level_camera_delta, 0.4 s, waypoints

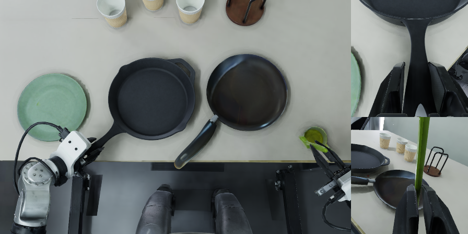R 259 690 80, -56 9 82, 79 -23 56, 6. L -210 800 100, 52 70 50, 69 0 -73, 25. Camera 865, -3 98 20, 100 3 0

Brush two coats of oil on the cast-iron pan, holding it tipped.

R435497510500491501494 L500500500500500500475
